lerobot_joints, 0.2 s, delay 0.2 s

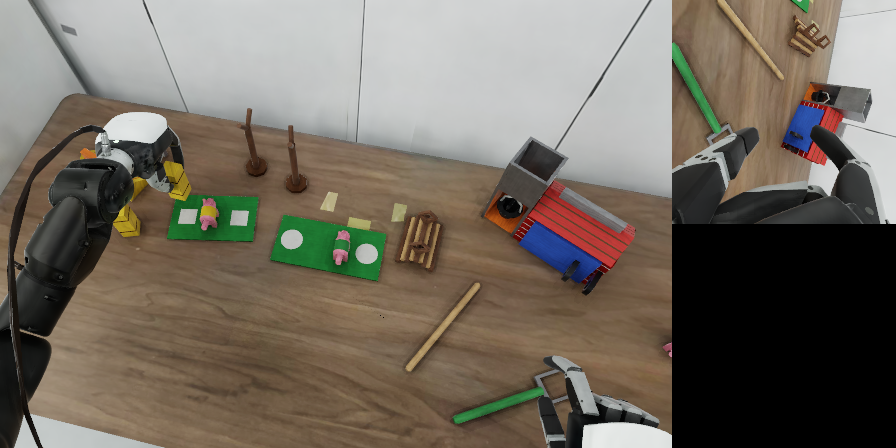R joints 24 -23 -2 -42 -63 6 -2, 328 -260 173, 73 19 -65, 64 14 76, 44, tips -10 123 180, -8 188 174, -12 129 110, -34 125 105, -51 127 109. L joints -37 34 -15 8 61 25 -55, 559 324 81, -4 -25 -97, 100 -2 -4, 27, tips 53 132 170, 48 181 163, 41 132 105, 62 129 97, 78 128 96. Camera 169 -42 764, 46 10 -88, 22 -98 0
{"right_j1.pos": 24.2, "right_j2.pos": -22.8, "right_j3.pos": -1.9, "right_j4.pos": -41.7, "right_j5.pos": -62.9, "right_j6.pos": 6.2, "right_j7.pos": -2.4, "right_grip.pos": 44, "right_thumb_x.pos": -10.2, "right_thumb_y.pos": 122.6, "right_thumb_z.pos": 179.9, "right_index_x.pos": -7.6, "right_index_y.pos": 187.8, "right_index_z.pos": 173.8, "right_middle_x.pos": -12.3, "right_middle_y.pos": 129.2, "right_middle_z.pos": 110.4, "right_ring_x.pos": -34.0, "right_ring_y.pos": 124.9, "right_ring_z.pos": 104.8, "right_little_x.pos": -50.7, "right_little_y.pos": 126.9, "right_little_z.pos": 108.9, "left_j1.pos": -37.1, "left_j2.pos": 34.3, "left_j3.pos": -15.4, "left_j4.pos": 8.4, "left_j5.pos": 61.2, "left_j6.pos": 25.1, "left_j7.pos": -55.2, "left_grip.pos": 27, "left_thumb_x.pos": 52.7, "left_thumb_y.pos": 131.9, "left_thumb_z.pos": 169.9, "left_index_x.pos": 48.5, "left_index_y.pos": 180.5, "left_index_z.pos": 163.3, "left_middle_x.pos": 40.7, "left_middle_y.pos": 131.6, "left_middle_z.pos": 105.3, "left_ring_x.pos": 62.3, "left_ring_y.pos": 128.6, "left_ring_z.pos": 97.3, "left_little_x.pos": 77.9, "left_little_y.pos": 128.0, "left_little_z.pos": 95.9}

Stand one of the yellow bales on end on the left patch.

{"right_j1.pos": 24.2, "right_j2.pos": -22.8, "right_j3.pos": -1.9, "right_j4.pos": -41.7, "right_j5.pos": -62.9, "right_j6.pos": 6.2, "right_j7.pos": -2.4, "right_grip.pos": 49, "right_thumb_x.pos": -10.0, "right_thumb_y.pos": 123.4, "right_thumb_z.pos": 179.8, "right_index_x.pos": -7.5, "right_index_y.pos": 187.1, "right_index_z.pos": 173.7, "right_middle_x.pos": -12.3, "right_middle_y.pos": 129.2, "right_middle_z.pos": 110.4, "right_ring_x.pos": -34.0, "right_ring_y.pos": 124.9, "right_ring_z.pos": 104.8, "right_little_x.pos": -50.7, "right_little_y.pos": 126.9, "right_little_z.pos": 108.9, "left_j1.pos": -32.5, "left_j2.pos": 25.8, "left_j3.pos": -6.4, "left_j4.pos": 1.0, "left_j5.pos": 77.3, "left_j6.pos": 25.5, "left_j7.pos": -63.5, "left_grip.pos": 12, "left_thumb_x.pos": 52.7, "left_thumb_y.pos": 131.6, "left_thumb_z.pos": 169.9, "left_index_x.pos": 48.5, "left_index_y.pos": 180.6, "left_index_z.pos": 163.3, "left_middle_x.pos": 40.7, "left_middle_y.pos": 131.6, "left_middle_z.pos": 105.2, "left_ring_x.pos": 62.3, "left_ring_y.pos": 128.6, "left_ring_z.pos": 97.3, "left_little_x.pos": 77.9, "left_little_y.pos": 128.0, "left_little_z.pos": 95.8}
